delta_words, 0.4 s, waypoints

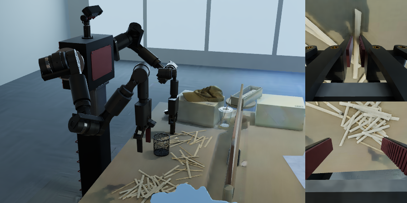R -37 704 1337, 1 100 2, -36 2 -93, 86. L 120 869 1856, -1 100 0, 32 0 95, 12. Camera 885, 0 34 94, 100 0 0

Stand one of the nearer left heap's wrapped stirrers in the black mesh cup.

R right 0 L down 1 near 1 tipaway 0 close 12
